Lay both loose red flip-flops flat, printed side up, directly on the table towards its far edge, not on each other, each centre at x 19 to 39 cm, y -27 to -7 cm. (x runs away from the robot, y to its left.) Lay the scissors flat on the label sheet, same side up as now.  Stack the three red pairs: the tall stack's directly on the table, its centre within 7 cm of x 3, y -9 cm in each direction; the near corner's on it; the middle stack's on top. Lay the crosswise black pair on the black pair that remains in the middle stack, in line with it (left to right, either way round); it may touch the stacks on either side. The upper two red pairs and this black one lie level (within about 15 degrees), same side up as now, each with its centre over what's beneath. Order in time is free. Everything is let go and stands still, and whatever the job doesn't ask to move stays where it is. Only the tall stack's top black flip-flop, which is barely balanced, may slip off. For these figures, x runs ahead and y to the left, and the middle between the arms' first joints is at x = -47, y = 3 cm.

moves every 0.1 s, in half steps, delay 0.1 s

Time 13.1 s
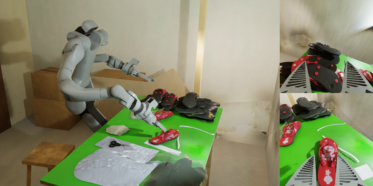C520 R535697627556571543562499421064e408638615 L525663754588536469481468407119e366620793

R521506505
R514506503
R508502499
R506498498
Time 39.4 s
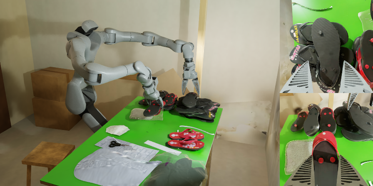C520 R529691687528581551589498455077e435616609 L595682731512599495408513537103e517577783

R517542377497508503490e469510492
R511550390498506505490
R507556425
R504560454498502501490
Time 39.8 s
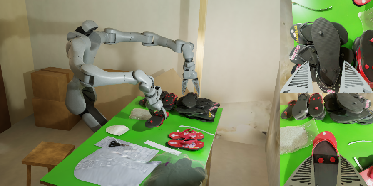C520 R532699667528583549588499452077e430617607 L595682731512599495408513537103e517577783

R498554484
R499544498
R501528502
R501516502
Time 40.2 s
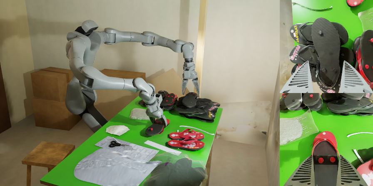C520 R532709662528583548587499451077e430620608 L595682731512599495408513537103e517577783

R501508502
R501504502
hold
hold
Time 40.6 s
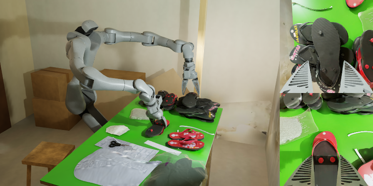C520 R533710662528583548587499451077e430621609 L595682731512599495408513537103e517577783

hold
R500500500500500500515
R500500500500500500515
R500500500500500500514
hold
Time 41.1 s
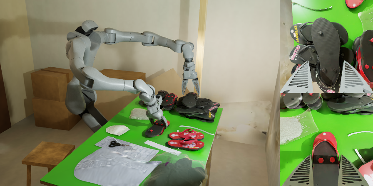C520 R533710662528583548587499451088e430621609 L595682731512599495408513537103e517577783

hold
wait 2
R500484500
R500468500
R499436503
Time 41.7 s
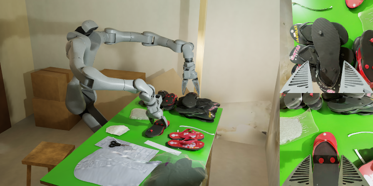C520 R532709663528583548588499452089e430620608 L595682731512599495408513537103e517577783

R501412504
R495420527
R488438549504500499500
R477462583507498495500
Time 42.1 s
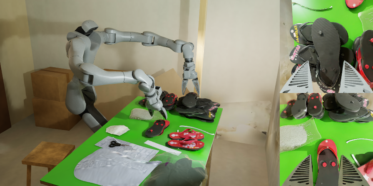C520 R531695667528583549588499452089e430616606 L595682731512599495408513537103e517577783

R470480605507498495500
R457492620508496499500e498540518
R457492627508496497500e503548526
R448502632508496499500
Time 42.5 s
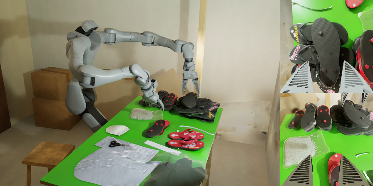C520 R527690687531579553588497453089e430620608 L595682731512599495408513537103e517577783

R451498633510496498500
R458492628509496497500
R454492630510494498500
R454492632510494498500
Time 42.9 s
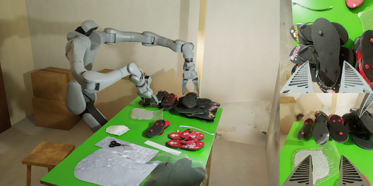C520 R518689716532575559589498455089e432630617 L595682731512599495408513537103e517577783

R456490631509496497500e520558565
R459490632508496497500e524558578
R458494635506494500500
R479498635499494503500
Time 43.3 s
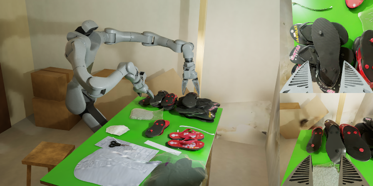C520 R512688741533571563590497456089e438639632 L595682731512599495408513537103e517577783

R494508636494496507500
R513508636488496509500
R525510632484498508500e587466651
R528514618485498505500e574450626
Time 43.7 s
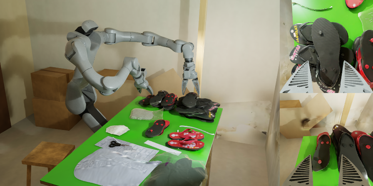C520 R514691763529577558590499457089e449642654 L595682731512599495408513537103e517577783

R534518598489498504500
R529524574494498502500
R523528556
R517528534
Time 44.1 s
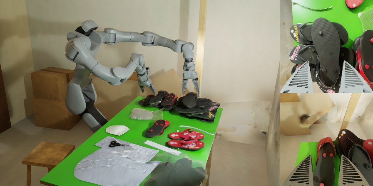C520 R520698782526581552591498458089e459634673 L595682731512599495408513537103e517577783

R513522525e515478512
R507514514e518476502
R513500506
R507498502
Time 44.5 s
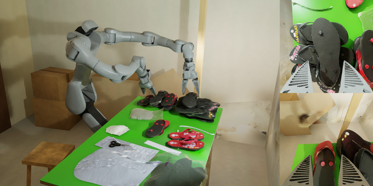C520 R521702785526581552591498458089e460632675 L595682731512599495408513537103e517577783

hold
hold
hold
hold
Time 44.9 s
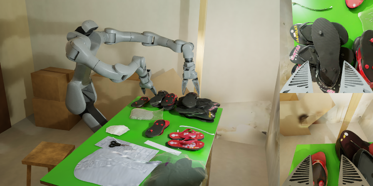C520 R522702785526581552591498458089e460632675 L595682731512599495408513537103e517577783

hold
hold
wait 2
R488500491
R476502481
